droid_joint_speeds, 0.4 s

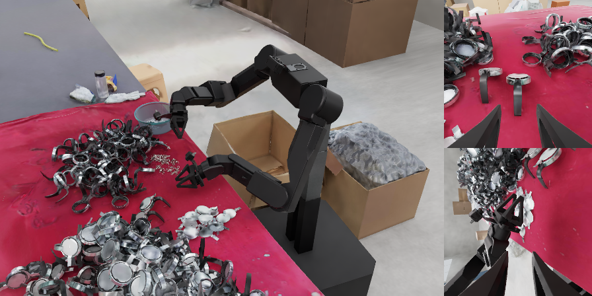R joints -32 38 27 -102 -107 -31 64, 449 -134 211, 18 86 -48, 7 -50 -87, 26. L joints 32 -19 -65 97 28 54 -31, 511 58 118, 92 -13 -37, -15 -99 -2, 41. Camera 815 1428 1233, -27 -78 -56, -94 33 0

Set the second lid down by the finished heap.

[0.00, 0.00, 0.00, 0.00, 0.00, 0.00, 0.00, 0.72, 0.00, 0.00, 0.00, 0.00, 0.00, 0.00, 0.00, 0.58]
